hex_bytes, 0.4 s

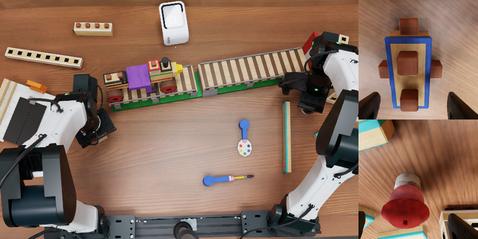R 413 849 338, 25 96 -9, 40 -1 92, 69. L -231 868 238, -1 100 1, 85 0 53, 58. Camera 910, 1 95 31, 100 -1 0

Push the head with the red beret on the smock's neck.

7FC7FA8748008008005407F67FE87C800800800708
